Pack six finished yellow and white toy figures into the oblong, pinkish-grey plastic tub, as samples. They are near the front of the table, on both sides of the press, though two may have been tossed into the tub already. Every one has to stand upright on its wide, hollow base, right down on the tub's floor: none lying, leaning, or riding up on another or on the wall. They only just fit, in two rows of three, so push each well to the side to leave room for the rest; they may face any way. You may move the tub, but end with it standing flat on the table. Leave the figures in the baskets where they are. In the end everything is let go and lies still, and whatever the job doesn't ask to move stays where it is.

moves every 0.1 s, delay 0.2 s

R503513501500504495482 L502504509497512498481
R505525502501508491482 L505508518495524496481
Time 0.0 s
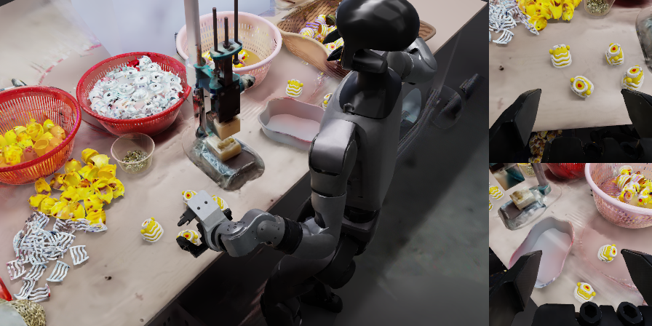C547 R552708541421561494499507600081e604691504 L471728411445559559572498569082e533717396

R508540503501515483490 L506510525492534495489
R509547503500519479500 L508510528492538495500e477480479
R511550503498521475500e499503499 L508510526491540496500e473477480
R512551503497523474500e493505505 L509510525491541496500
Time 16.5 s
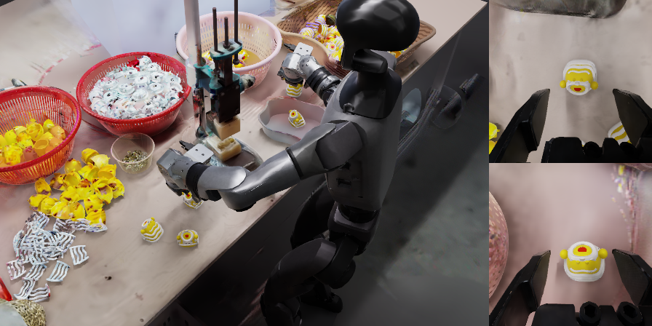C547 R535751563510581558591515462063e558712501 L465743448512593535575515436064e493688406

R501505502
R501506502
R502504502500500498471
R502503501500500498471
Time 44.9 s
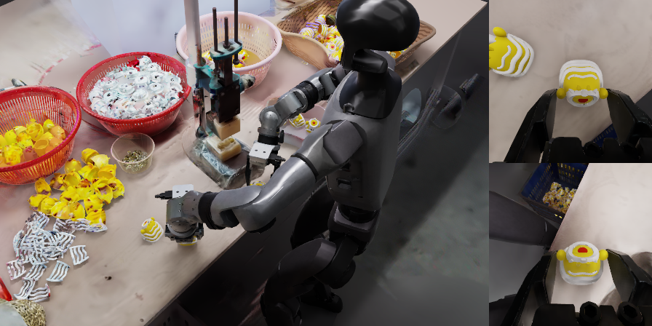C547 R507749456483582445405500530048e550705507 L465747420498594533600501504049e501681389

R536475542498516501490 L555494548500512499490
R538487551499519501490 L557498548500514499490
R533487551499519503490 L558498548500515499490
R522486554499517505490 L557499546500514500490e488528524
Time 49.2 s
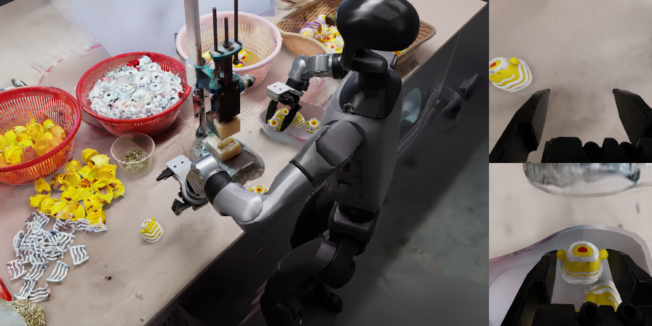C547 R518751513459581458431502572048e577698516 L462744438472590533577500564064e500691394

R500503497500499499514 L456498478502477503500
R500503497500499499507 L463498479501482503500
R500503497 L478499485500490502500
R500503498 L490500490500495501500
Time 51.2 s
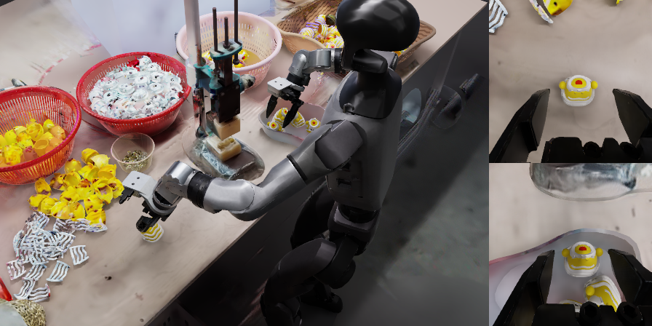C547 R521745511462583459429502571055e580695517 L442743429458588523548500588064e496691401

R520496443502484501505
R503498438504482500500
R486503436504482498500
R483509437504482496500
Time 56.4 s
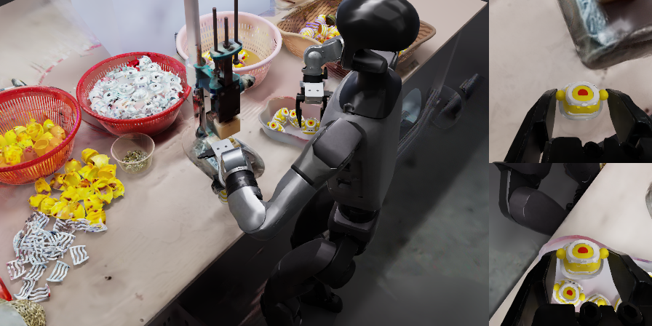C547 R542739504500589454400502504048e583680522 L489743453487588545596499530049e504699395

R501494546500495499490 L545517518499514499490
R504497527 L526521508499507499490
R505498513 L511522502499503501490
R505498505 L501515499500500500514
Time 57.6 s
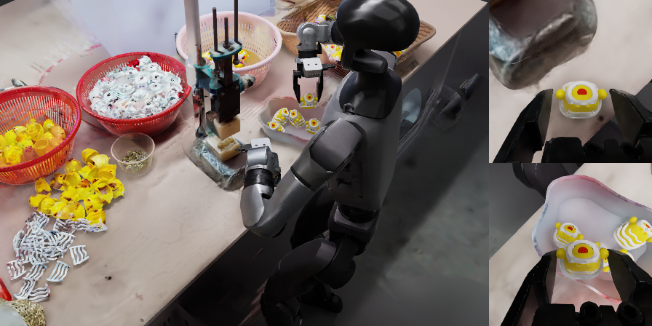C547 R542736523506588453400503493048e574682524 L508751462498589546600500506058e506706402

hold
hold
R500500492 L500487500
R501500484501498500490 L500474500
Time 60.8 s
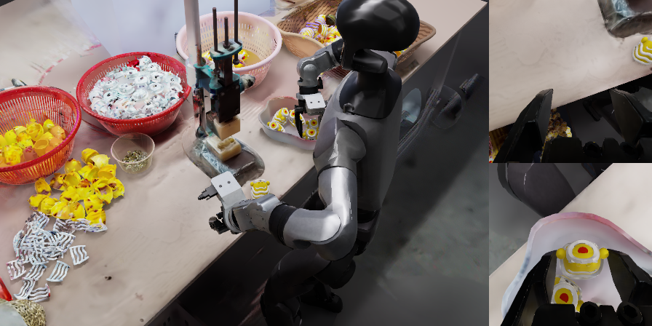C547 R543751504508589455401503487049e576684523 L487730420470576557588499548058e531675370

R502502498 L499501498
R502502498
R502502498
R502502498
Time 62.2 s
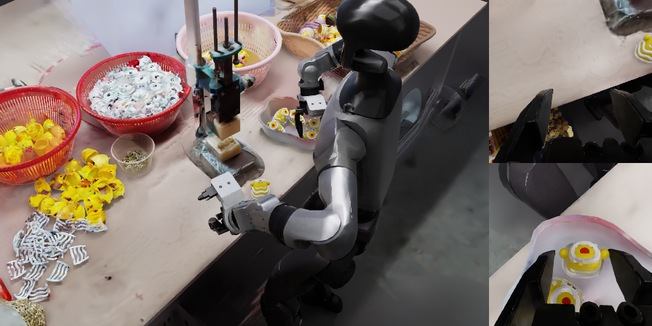C547 R544750504509589456401503486054e576684523 L487730419470577556588500548058e531675370

R478482455505502502510
R474494446508503501510
R469503445511504501506
R465506451513505501500
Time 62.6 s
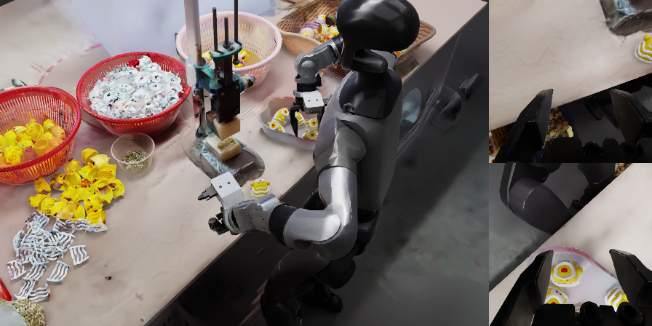C547 R538742493507591459401501487060e574681523 L487730419470577556588500548058e531675370

R461508459515506500500e432537473
R458509464515506500500
R456509471514506500500
R457509478513506500500
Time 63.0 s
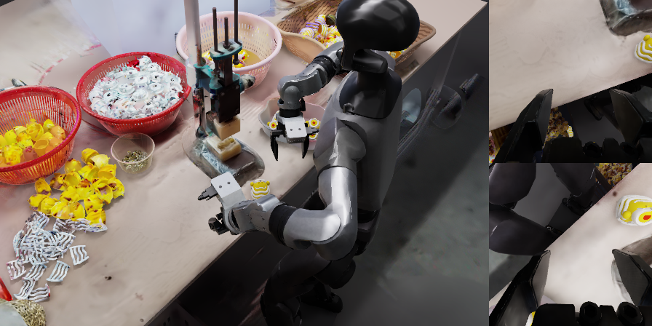C547 R524742473504595470401500488063e554694517 L487730419470577556588500548058e531675370

R464507484510505500500
R470506489507504500500
R482503496504503500500
R490501499e492494495
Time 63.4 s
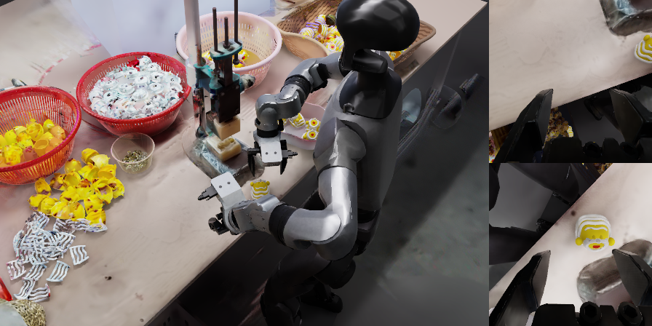C547 R511745463503598482400501492063e537697504 L487730419470577556588500548058e531675370

R496498500
R498498499
R498498500
R497498500
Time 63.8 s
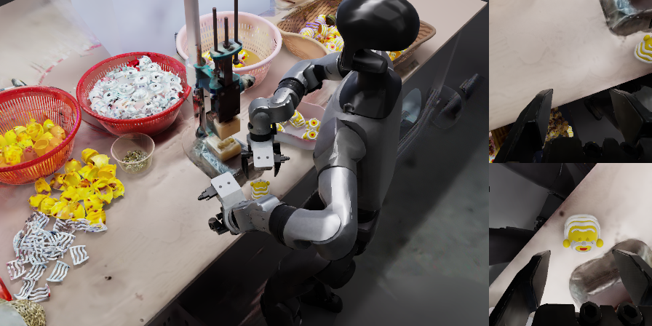C547 R508746463503599485400502494063e534696501 L487730419470577556588500548058e531675370

R497498499
R498498499
hold
hold
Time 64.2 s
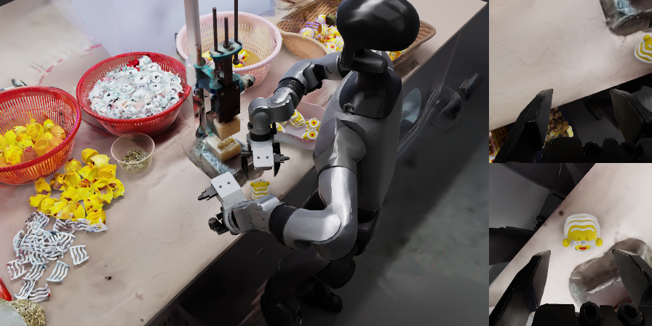C547 R508746463503599485400502494063e533696501 L487730419470577556588500548058e531675370

hold
R499506498
R498512498
R499514499
R500513500
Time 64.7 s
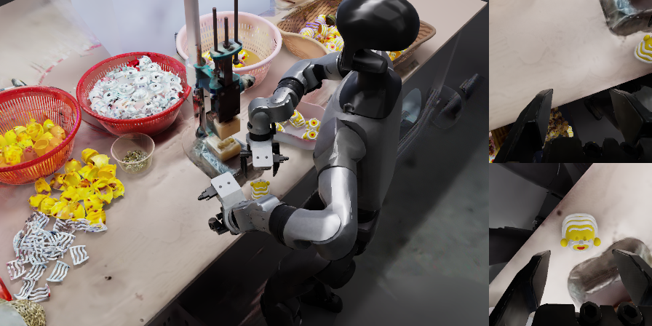C547 R507746463502599485400501494063e533696501 L487730419470577556588500548058e531675370

R501511499
R501510499
R501509500
R500509501
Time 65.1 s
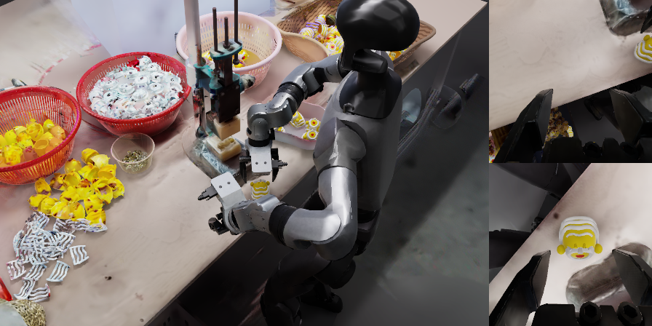C547 R507750462502599485400501495063e534698500 L487730419470577556588500548058e531675370

R500509500
R501508500
R501505500501499500471
R501504501501499500471
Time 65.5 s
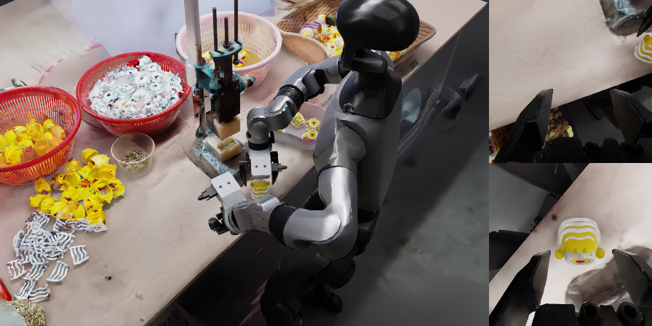C547 R507752462502599484400502495063e534699499 L487730419470577556588500548058e531675370

R501503501500499501483
R501502501500499501487
R501502500500499500487
R501502500501499500487
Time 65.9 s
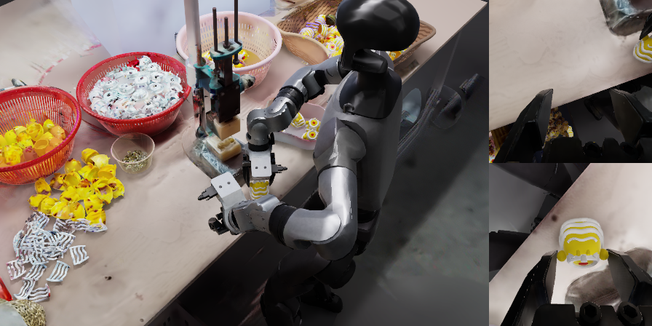C547 R507753462502599484400502494048e535699499 L487730419470577556588500548058e531675370

R501502501
R501502502
R501502502
R501502502
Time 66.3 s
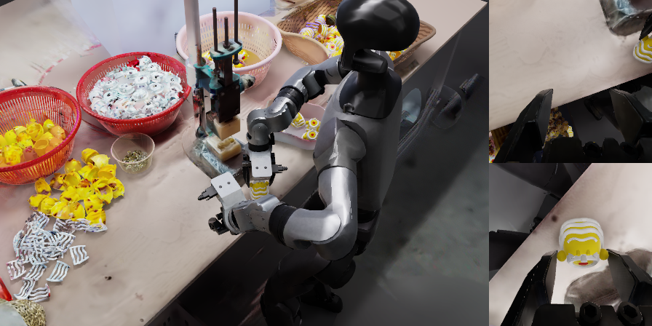C547 R507753462502599484400501493048e535699499 L487730419470577556588500548058e531675370

R501488502
R501474503
R518470516498507500490
R535475532496514500490
R547482543494520500490
R546483541493522502490
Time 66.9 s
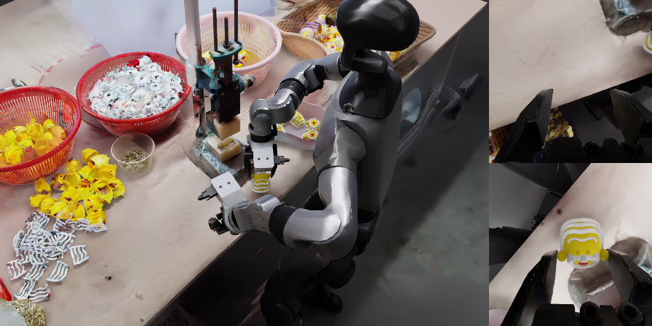C547 R510747466501599485400501498048e537696504 L487730419470577556588500548058e531675370

R539484545493523504490
R530483550493523506490
R519483557494521506490
R511482560495518507490
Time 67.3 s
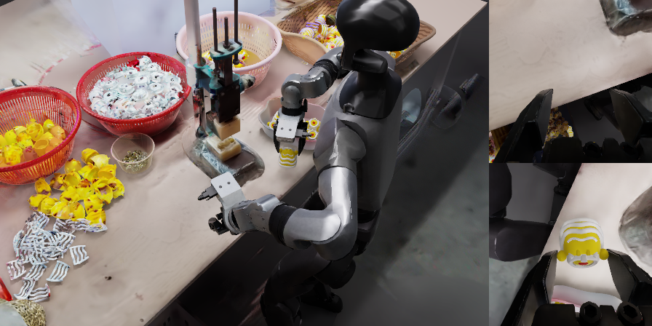C547 R528743483498598478404504528048e559695517 L487730419470577556588500548058e531675370

R501482566497511506490
R498482570498504505490
R494484569499500504490
R497487565
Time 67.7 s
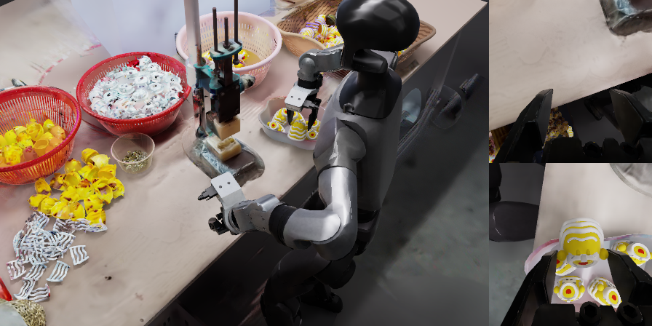C547 R534739505489596475412502547048e581688521 L487730419470577556588500548058e531675370

R498490553
R501492543
R503496525
R505499511
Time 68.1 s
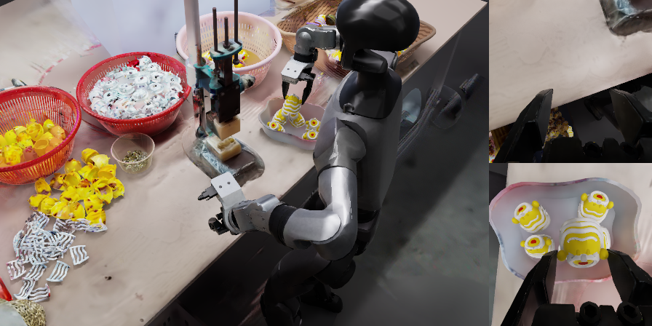C547 R531735525486596474412499547048e581684522 L487730419470577556588500548058e531675370

R505500504e501494501
R503499502
R502498502
R501498501
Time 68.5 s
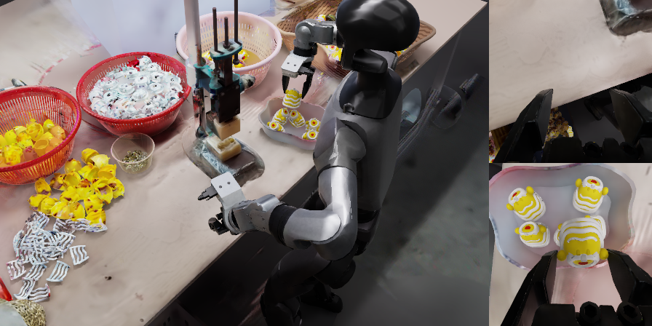C547 R532735529487596474411501546048e579683522 L487730419470577556588500548058e531675370

R501498502
R500498502
hold
hold
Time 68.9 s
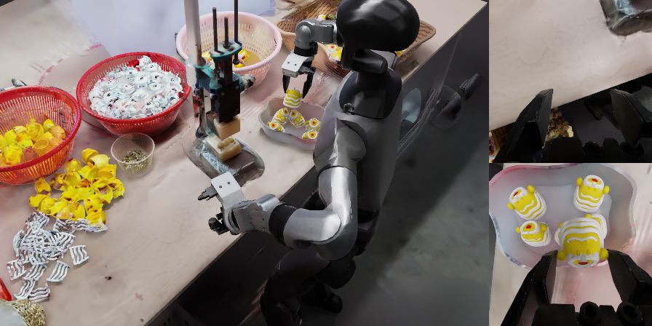C547 R533735530487596474412501547048e579683523 L487730419470577556588500548058e531675370

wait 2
R501500493502500499490
R502500485505500497490
R503505474508499496490
R503509469510499495490
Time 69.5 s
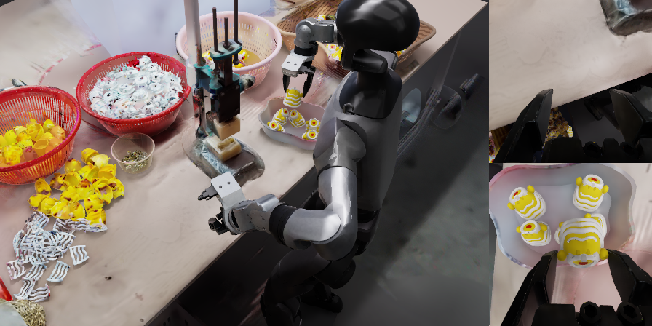C547 R533735529488596475412501547048e580682523 L487730419470577556588500548058e531675370

R504519471510500495490
R503523476509500496490
R502520484506500497490
R502518492504499498490
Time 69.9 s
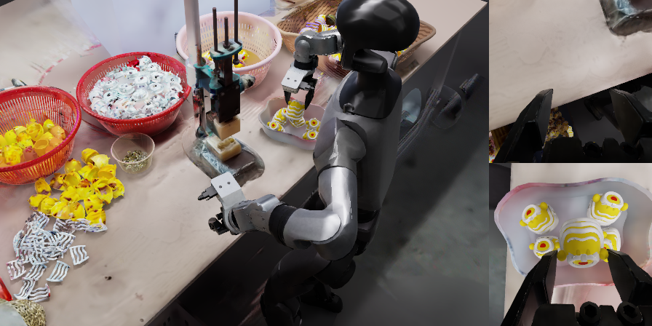C547 R534738519493599484412501547048e581682522 L487730419470577556588500548058e531675370

R501518498
R500518499
R500516500
R500513500
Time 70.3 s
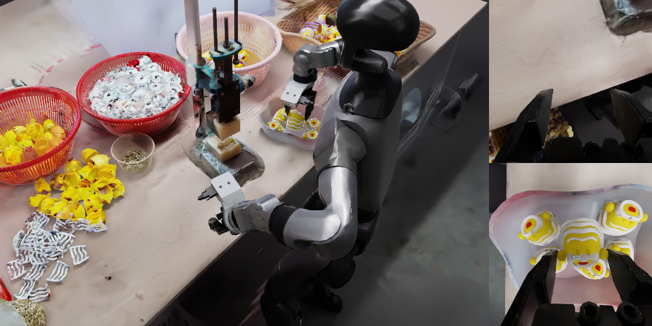C547 R534744516495599488412502547048e579686522 L487730419470577556588500548058e531675370

R501511499
R501510499
R501509499
R501508499
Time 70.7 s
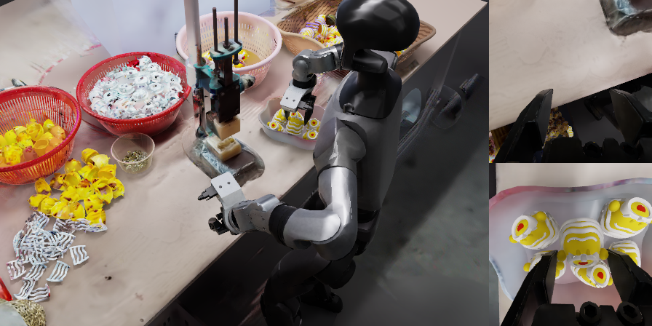C547 R534748516495599488412501547048e579688521 L487730419470577556588500548058e531675370

R501507499
R500507499
R500505499500500500514
R500504498500499500507
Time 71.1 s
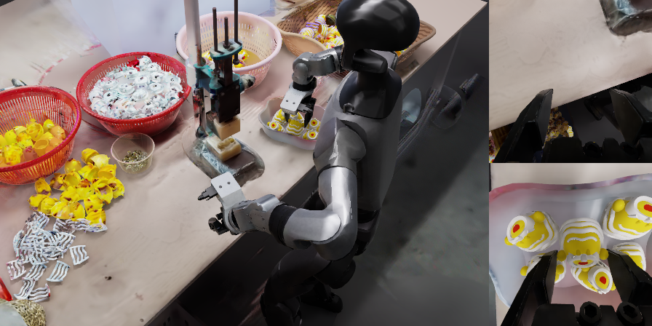C547 R534750516495599488412501547048e579689521 L487730419470577556588500548058e531675370

R500502498
R500502498
R500502499
R500502499
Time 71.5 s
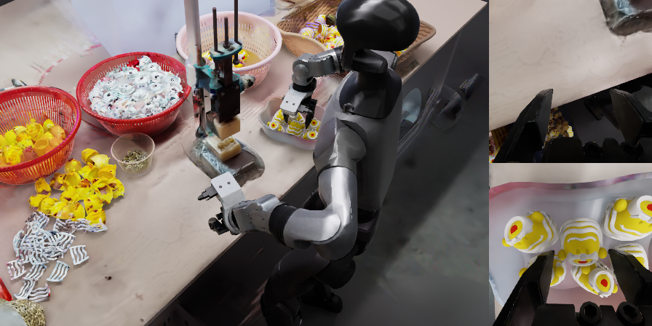C547 R534751516496599488412502547055e578690520 L487730419470577556588500548058e531675370

R501502499
hold
hold
hold
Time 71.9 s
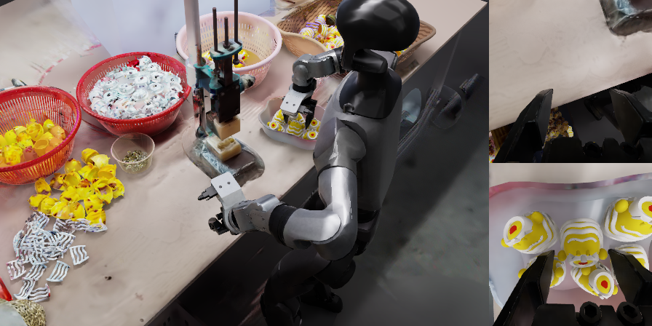C547 R534751516496599488411501546055e578690520 L487730419470577556588500548058e531675370

hold
R499489499
R499478499
R502465506498501502500
R504457511495501503500
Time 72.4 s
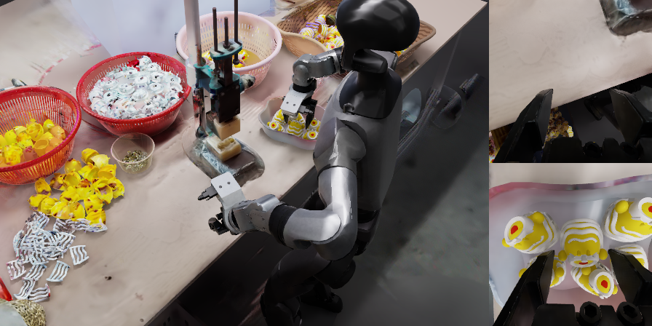C547 R534750516495599489411501546055e579689521 L487730419470577556588500548058e531675370

R508461520489501506527
R507468525485500509527
R505476527486500509516
R501479524489500509500
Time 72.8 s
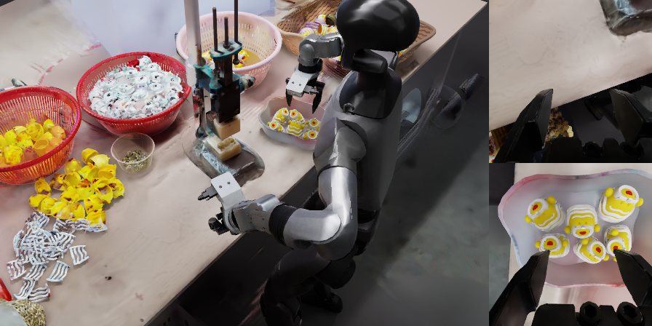C547 R538738521493598482411502546072e583681522 L487730419470577556588500548058e531675370

R501486514494500505500
R501492507497501502500
R500496502
R499497502
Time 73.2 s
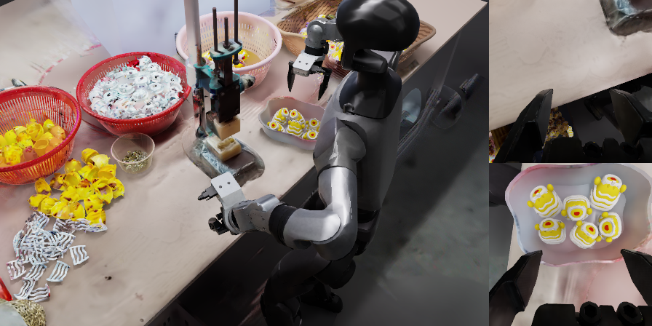C547 R539734528486595471411501546081e586678521 L487730419470577556588500548058e531675370

R499497502
R499497502
R499497501
R499498501
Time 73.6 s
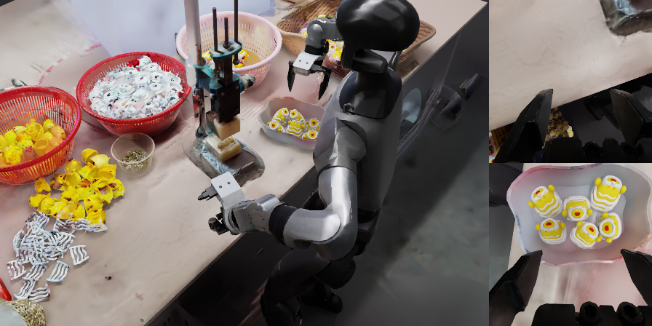C547 R539733528486595471411501546081e585678521 L487730419470577556588500548058e531675370

hold
hold
hold
hold
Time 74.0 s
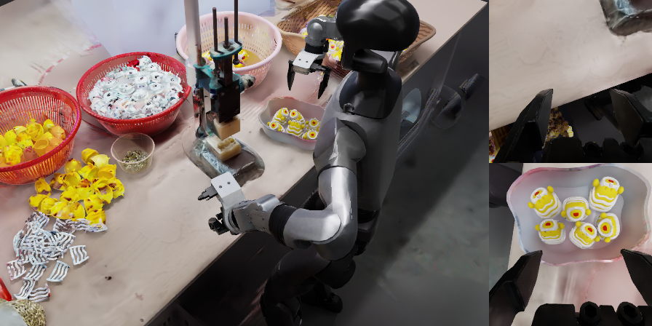C547 R539733528486594470411501546081e585678521 L487730419470577556588500548058e531675370

hold
hold
hold
hold
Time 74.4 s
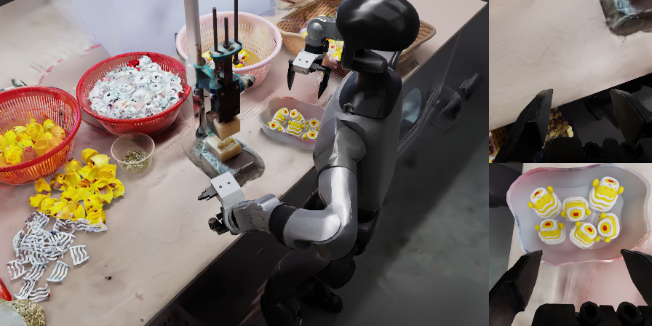C547 R539733528486594471412501547081e585678521 L487730419470577556588500548058e531675370

hold
hold
hold
hold
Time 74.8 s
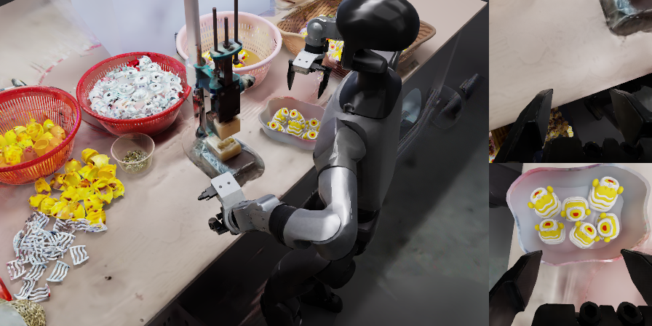C547 R539733528486594471412501547081e585678521 L487730419470577556588500548058e531675370

hold
hold
hold
hold
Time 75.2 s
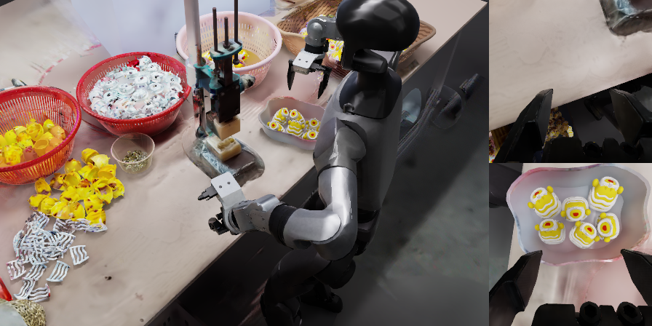C547 R539733528486594471412501547081e585678521 L487730419470577556588500548058e531675370

done
